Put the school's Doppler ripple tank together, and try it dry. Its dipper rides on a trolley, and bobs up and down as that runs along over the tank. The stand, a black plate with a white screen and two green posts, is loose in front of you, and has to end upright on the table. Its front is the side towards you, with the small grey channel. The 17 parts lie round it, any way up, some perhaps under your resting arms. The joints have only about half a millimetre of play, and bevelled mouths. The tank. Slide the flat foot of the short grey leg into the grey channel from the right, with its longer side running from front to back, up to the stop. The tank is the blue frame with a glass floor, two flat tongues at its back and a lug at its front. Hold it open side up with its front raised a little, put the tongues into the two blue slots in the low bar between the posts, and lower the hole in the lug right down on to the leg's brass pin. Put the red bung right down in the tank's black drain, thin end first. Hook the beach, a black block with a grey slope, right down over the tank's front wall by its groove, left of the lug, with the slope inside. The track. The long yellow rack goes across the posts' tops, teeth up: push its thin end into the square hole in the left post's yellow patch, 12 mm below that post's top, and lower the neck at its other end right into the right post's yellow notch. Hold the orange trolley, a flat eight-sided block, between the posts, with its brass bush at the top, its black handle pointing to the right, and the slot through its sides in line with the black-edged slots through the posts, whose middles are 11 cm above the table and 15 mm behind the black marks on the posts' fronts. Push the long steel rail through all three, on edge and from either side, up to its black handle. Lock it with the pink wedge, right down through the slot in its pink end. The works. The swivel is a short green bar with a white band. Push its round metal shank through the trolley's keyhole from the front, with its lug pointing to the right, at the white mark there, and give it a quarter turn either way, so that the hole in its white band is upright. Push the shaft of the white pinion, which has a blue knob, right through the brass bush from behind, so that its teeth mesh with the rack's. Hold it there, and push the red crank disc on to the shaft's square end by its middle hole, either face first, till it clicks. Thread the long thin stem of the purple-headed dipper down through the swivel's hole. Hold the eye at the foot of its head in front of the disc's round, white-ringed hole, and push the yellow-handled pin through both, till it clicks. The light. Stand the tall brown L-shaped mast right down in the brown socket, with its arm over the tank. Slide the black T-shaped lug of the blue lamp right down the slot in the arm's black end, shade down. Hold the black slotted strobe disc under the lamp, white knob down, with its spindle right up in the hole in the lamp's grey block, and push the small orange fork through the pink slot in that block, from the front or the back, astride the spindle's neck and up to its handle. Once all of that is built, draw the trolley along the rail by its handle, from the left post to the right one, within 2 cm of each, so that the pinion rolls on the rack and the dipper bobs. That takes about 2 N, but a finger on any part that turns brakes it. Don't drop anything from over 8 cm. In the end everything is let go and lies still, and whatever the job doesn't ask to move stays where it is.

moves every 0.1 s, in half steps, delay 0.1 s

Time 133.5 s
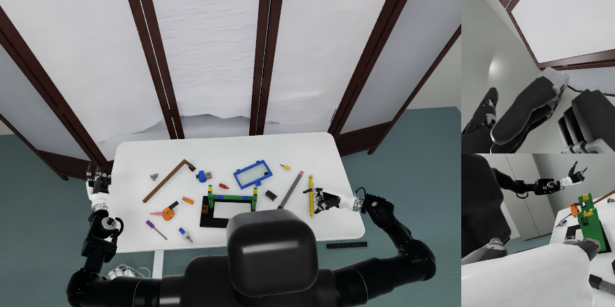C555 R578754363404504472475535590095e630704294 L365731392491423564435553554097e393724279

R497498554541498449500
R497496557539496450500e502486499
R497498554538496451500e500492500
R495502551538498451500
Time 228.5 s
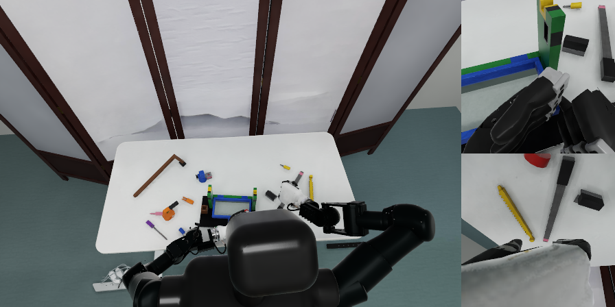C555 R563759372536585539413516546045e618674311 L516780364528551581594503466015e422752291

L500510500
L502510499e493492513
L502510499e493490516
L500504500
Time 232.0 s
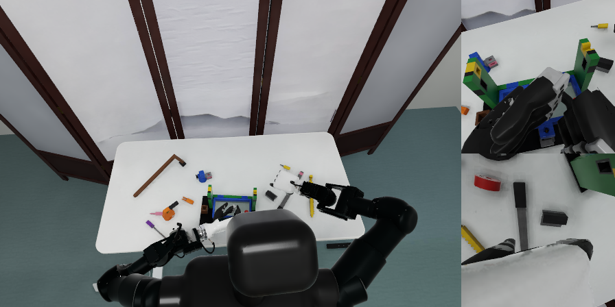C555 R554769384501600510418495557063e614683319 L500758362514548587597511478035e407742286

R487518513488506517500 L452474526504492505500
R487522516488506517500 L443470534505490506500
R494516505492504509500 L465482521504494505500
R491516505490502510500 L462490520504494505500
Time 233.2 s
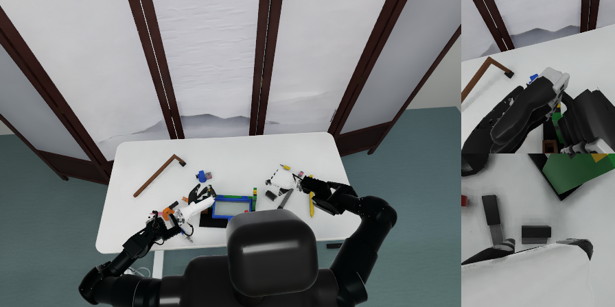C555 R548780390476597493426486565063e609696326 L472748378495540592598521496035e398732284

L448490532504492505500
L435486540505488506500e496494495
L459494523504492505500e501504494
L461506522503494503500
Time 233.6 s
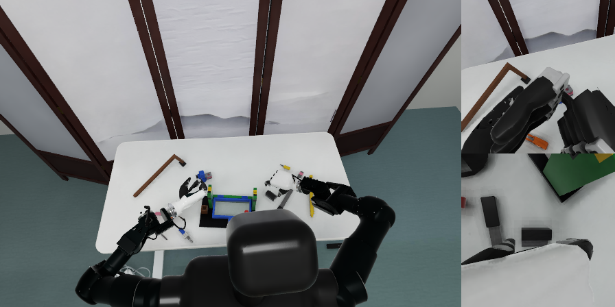C555 R547781389476597493425486565063e609697326 L462745384488537592597525502035e397730284

L449506529503492503500
L437504536505488506500
L443518534505490506500
L446532531505490506500
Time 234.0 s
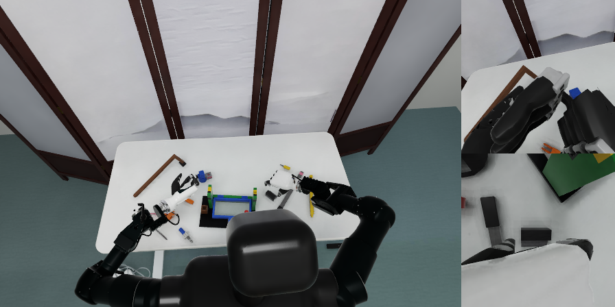C555 R547781389476597493425486565063e609697326 L452746390482533593596527509035e396730283

L453536528504490505500
L473526517501494502500
L480524514501496502500
L480526514501496502500
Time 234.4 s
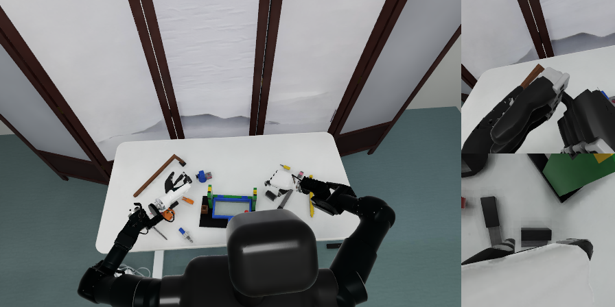C555 R547781389476597493425486565063e609697326 L443751395476530592594530515035e397731284

L480526511501496502500
L485520510501496502500
L488516507e499496506
L494510505e497492505
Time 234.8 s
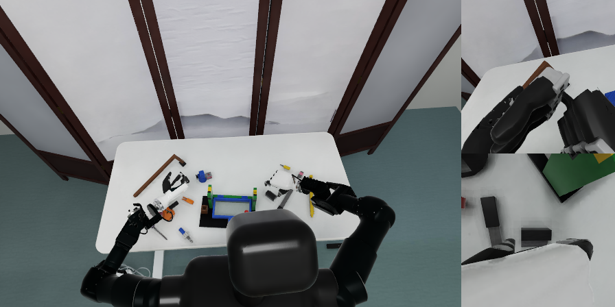C555 R547781389476597493425486565063e609697326 L440756397473528592593531518035e398733285

L489506506501498502500
L489508506
L491512505501496502500
L494512505
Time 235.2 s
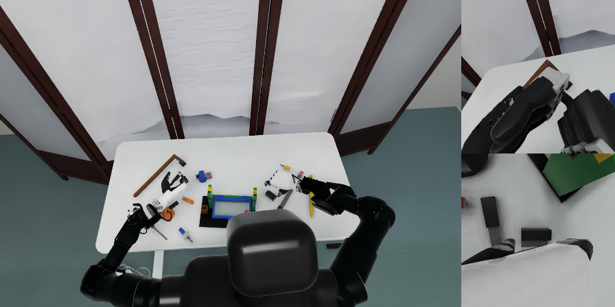C555 R547781389476597493425486565063e609697326 L438757398472527592593532519035e398732285

L493512504
L494510502
L498506501
L503504500
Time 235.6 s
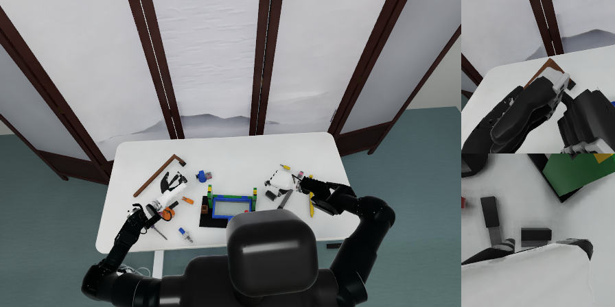C555 R547781389476597493425486565063e609697326 L437758399471527592593532520035e399732286

hold
hold
hold
hold
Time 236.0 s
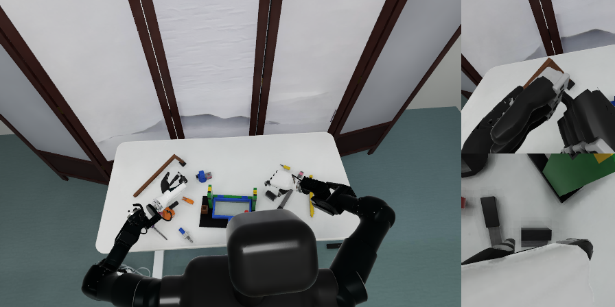C555 R547781389476597493425486565063e608697326 L437758399471527592593532520035e399733286

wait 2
R499516498
R496528498
R495530497
R497518497
R499516498
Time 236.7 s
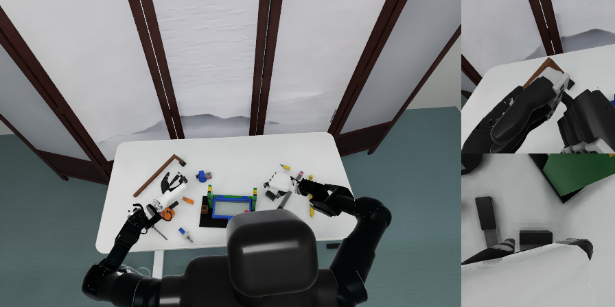C555 R546785389476597493425486565063e607700327 L437759399471527592593532520035e399733286

R500516500
R499518498
R499516498
R500514497
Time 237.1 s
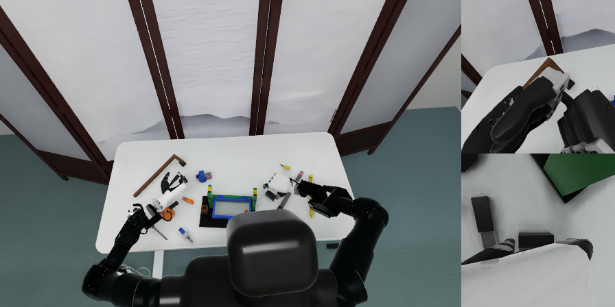C555 R546788389476597493425486565063e606702327 L437759399471527592593532520035e399733286

R500514497
R499514498
R499508498
R502504499
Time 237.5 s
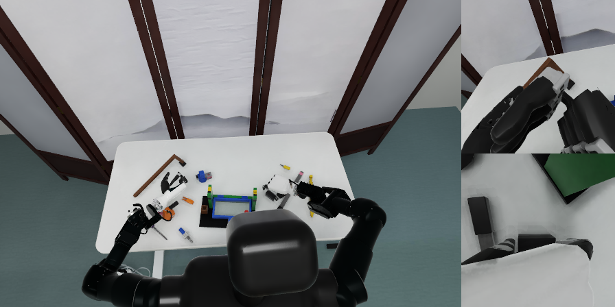C555 R546790389476597493425486565063e606703328 L437759399471527592593532520035e399733286

hold
hold
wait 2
R500500500500500500460
R500500500500500500460
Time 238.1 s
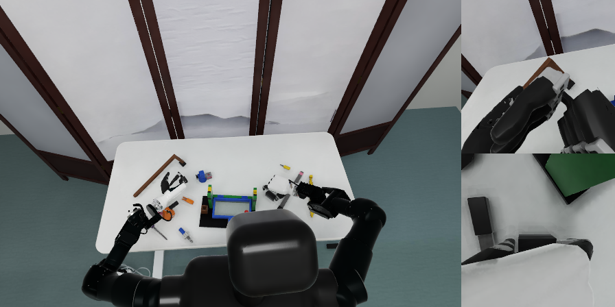C555 R546791389476597493425486565055e606703328 L437759399471527592593532520035e399733286

R500500500500500500460
R500500500500500500460
R500500500500500500460
hold
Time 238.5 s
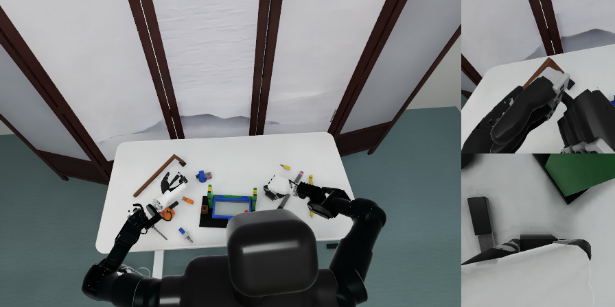C555 R546791389476597493425486565047e606702328 L437759399471527592593532520035e399733286

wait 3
R502454499500498500490
R502408499500494500490
R490380503503488500490
R477378498503484500490
R467380491503482503490
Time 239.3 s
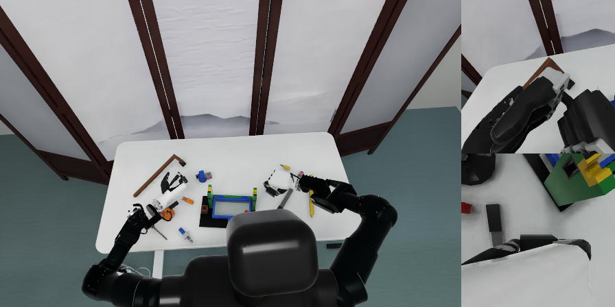C555 R544775387477597489421488560047e609693326 L437759399471527592593532520035e399733286

R464382491504482502490
R457394486503482500490
R448404481503482500490
R441434476501484502490
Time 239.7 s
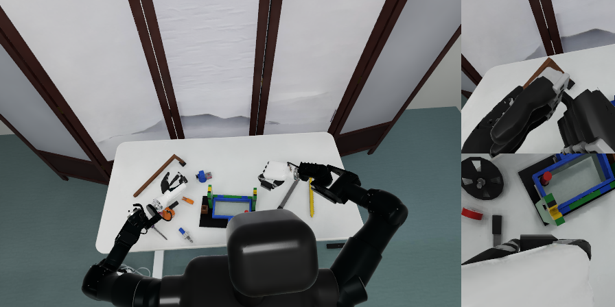C555 R536754383478597486414488549047e609682324 L437759399471527592593532520035e399733286

R437458474501486502490
R440474471500486500490
R436478469501486502490
R434484466501486502490e479502515
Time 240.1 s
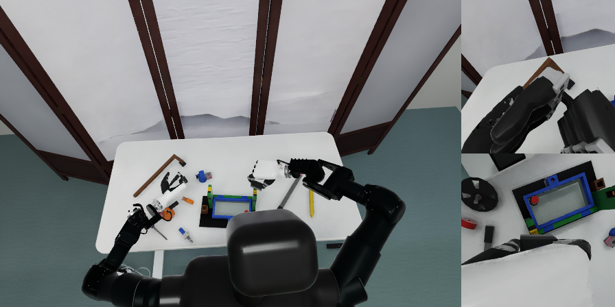C555 R525746378479597485410487541047e606679325 L437759399471527592593532520035e399733286

R431488463500486500490
R457498476499492498490
R454498475500490500490
R440496471501488502490
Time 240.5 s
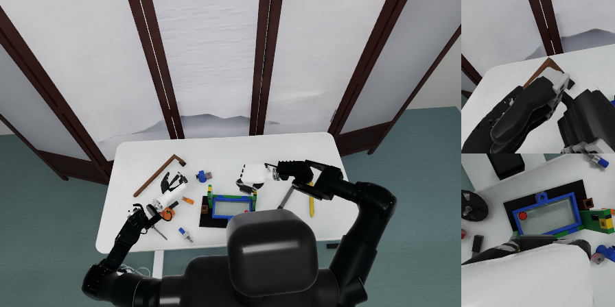C555 R514744372480597483407487535047e601679328 L437759399471527592593532520035e399733286

R435496465498486501490
R441514468498486501490
R443532471500486500490
R458530477500490500490
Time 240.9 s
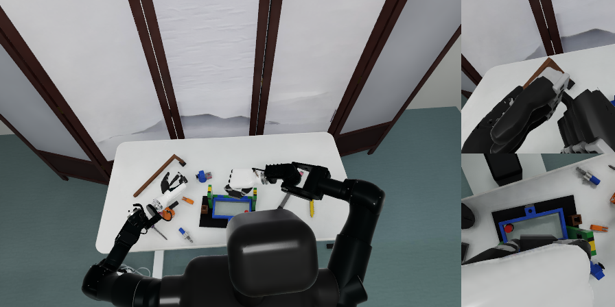C555 R502746367481596481404487526047e595680332 L437759399471527592593532520035e399733286

R469542481498490501490
R473558486498488501490
R471570480497486500490
R479542486497492500490
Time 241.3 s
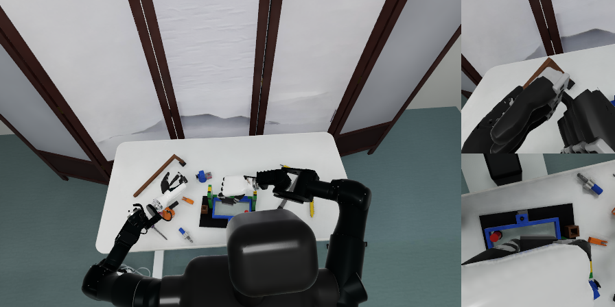C555 R496756364483596480403486519047e589685335 L437759399471527592593532520035e399733286

R481540487497492500490
R480546491500490500490
R480552485497490500490
R481540487498492501490e481538505
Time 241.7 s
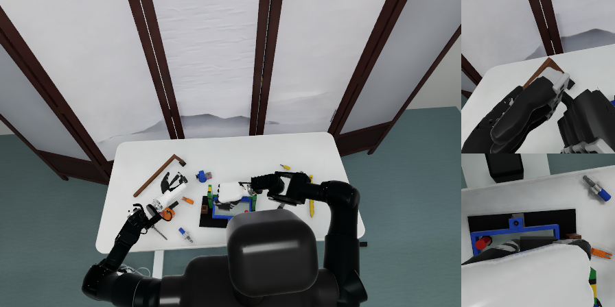C555 R493765362484596479402487513047e584691338 L437759399471527592593532520035e399733286

R487532490
R490526490498496501490
R493520495
R495518497
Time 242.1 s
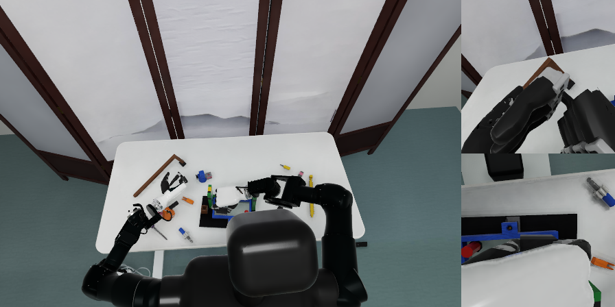C555 R490771361485596478401486509047e581697338 L437759399471527592593532520035e399733286

R496514498
R497514497
R497512497
R497512497
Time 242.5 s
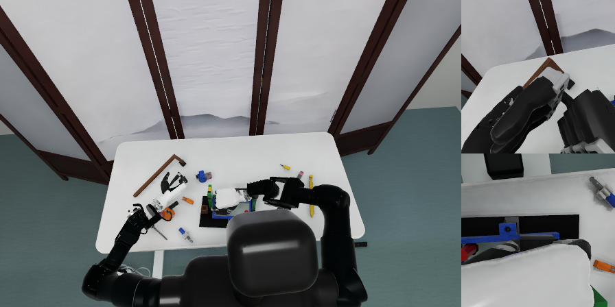C555 R490774361485596478401486509047e580699338 L437759399471527592593532520035e399733286

R496512498500498500490
R496508498
R497502497
hold
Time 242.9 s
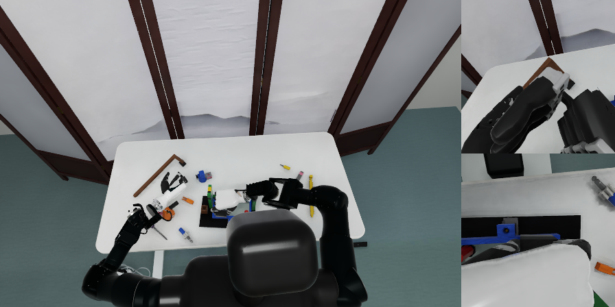C555 R490776360485596478401487508047e579700338 L437759399471527592593532520036e399733286

hold
R499502498499496498490
R497506497498494494490
R497508500499496496490
R497506500
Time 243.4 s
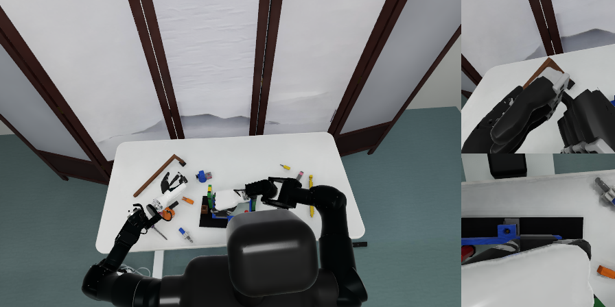C555 R490777360488596476401489506047e578700339 L437759399471527592593532520036e399733286

R500506500
R500508497
R499508498
R500508500
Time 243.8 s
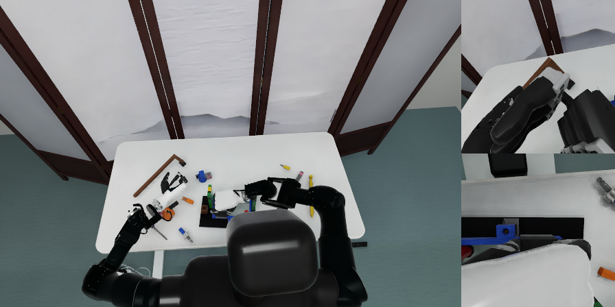C555 R489778360488596476401489506047e577701339 L437759399471527592593532520036e399733286

R500506500
hold
hold
hold
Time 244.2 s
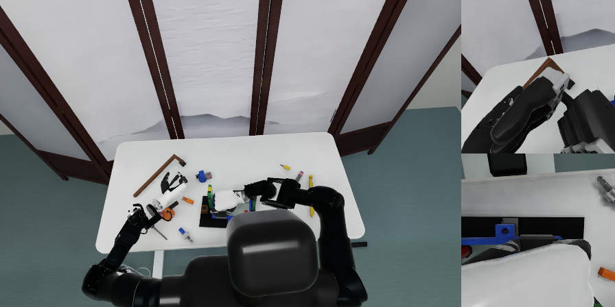C555 R489779360488596476401489506047e577702339 L437759399471527592593532520036e399733286

hold
hold
R502506499
R500508497500500497490
R500510497
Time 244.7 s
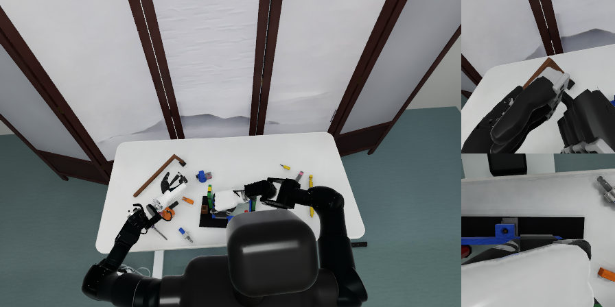C555 R489779360488596477401489505047e576702339 L437759399471527592593532520036e399733286

R502512499502500496490
R502510499
R502504499
hold
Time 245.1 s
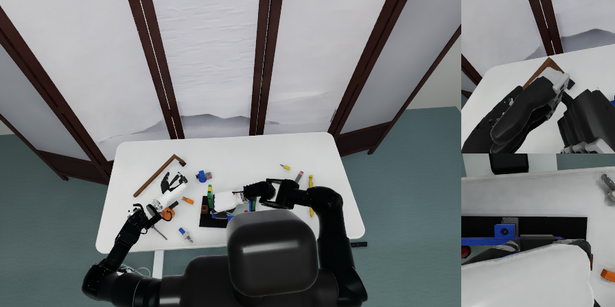C555 R489781360489597478401490505047e576702339 L437759399471527592593532520036e399733286

hold
R502502499500502500515
R502502499500502500515
R502502499500500500511
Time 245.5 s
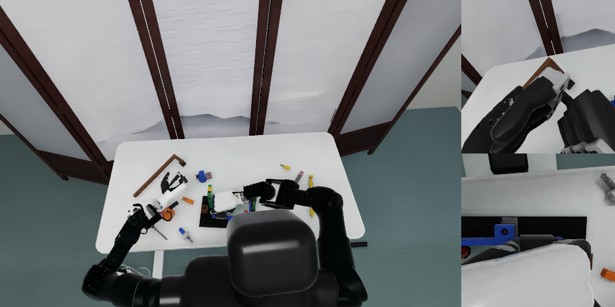C555 R489781360489597478401490506049e576702339 L437759399471527592593532520036e399733286

hold
hold
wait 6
R508460509504500502500
R517422517507500502500
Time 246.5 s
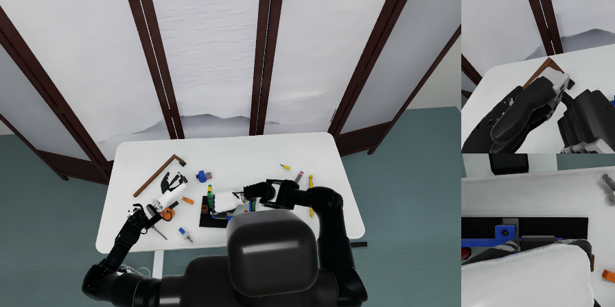C555 R489780360489597478401490505052e577701338 L437759399471527592593532520036e399733286

R541410528520500502500
R564418528530500502500
R581426530531504503500
R591430532530508502500
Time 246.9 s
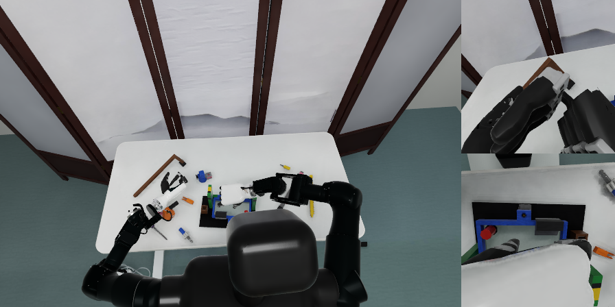C555 R498764364487599492401488503052e588690336 L437759399471527592593532520036e399733286

R588452529524510498500
R577470525519512498500
R572482521515512496500
R544488513509506498500
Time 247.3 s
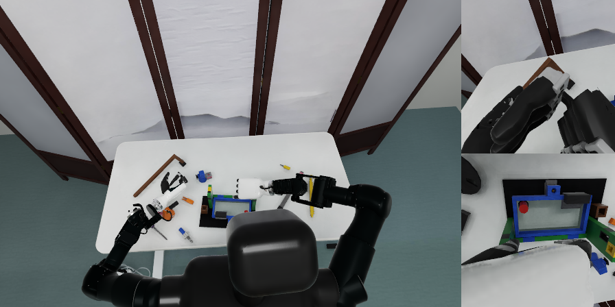C555 R514756369489599510401488507052e602682329 L437759399471527592593532520036e399733286

R545496515507508496500
R561506515509510492500
R572506519509512492500e542504469
R544502513506508495500e529506479
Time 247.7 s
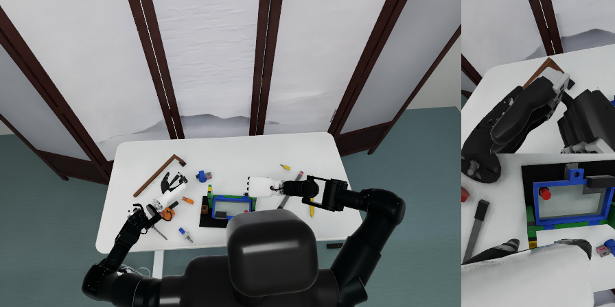C555 R525755372493598517401491512052e608680324 L437759399471527592593532520036e399733286

R550510511505510496500
R560510513508510494500
R574510517509514492500
R546506512505510496500
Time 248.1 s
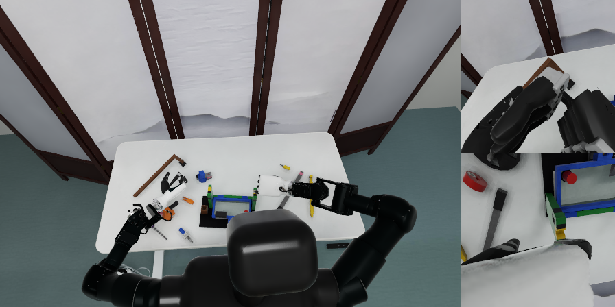C555 R536756376498597524402494518052e614680319 L437759399471527592593532520036e399733286

R547508510505510496500
R561510515508510494500
R572510516506512492500
R544506510503508495500
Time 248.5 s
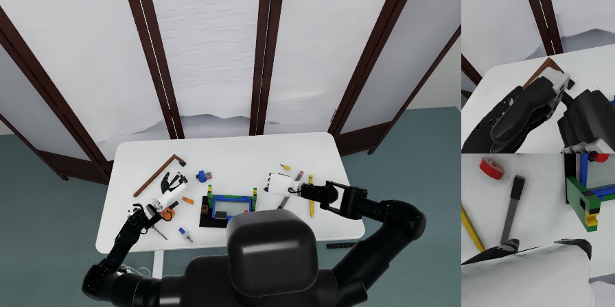C555 R548757379504596529403497525052e618680314 L437759399471527592593532520036e399733286

R546506512505508496500
R562510516508512494500
R575512519509514492500
R547508510505508496500
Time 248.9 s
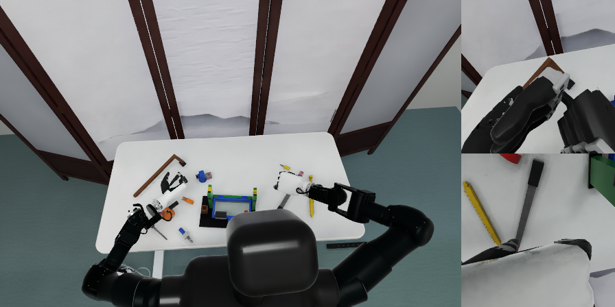C555 R558759382510594534405499531052e621680311 L437759399471527592593532520036e399733286

R544516510503508495500
R558524514505510493500
R569528516505512493500
R546518509503508495500
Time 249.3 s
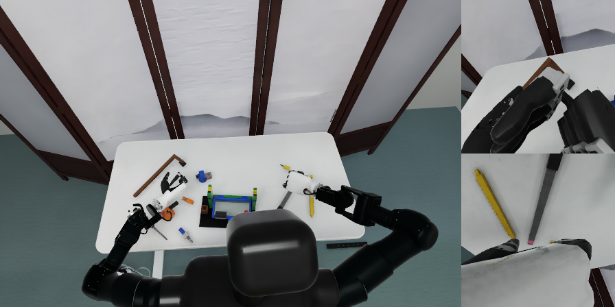C555 R569761385516592537407501537052e622681308 L437759399471527592593532520036e399733286

R539528507501506494500
R547542510502506493500
R556552511502506493500e490510519
R532536505e488500517
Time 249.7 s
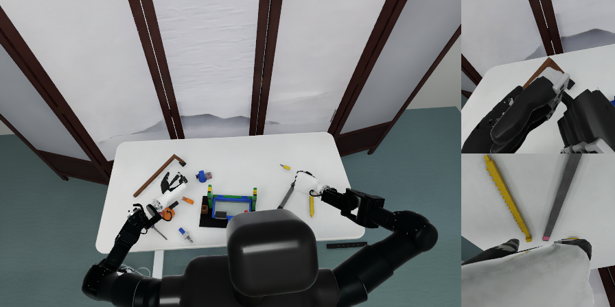C555 R580768387521590538409504542052e623683308 L437759399471527592593532520036e399733286

R523526512505500496500
R533540515506502495500
R542554507501504494500
R528542503499502496500
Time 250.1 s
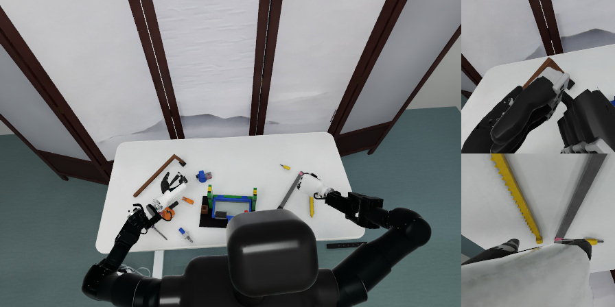C555 R587775390525588541410505544052e621685312 L437759399471527592593532520036e399733286

R520536502e482510525
R514536504499500496500e480508529
R501522514
R502522506
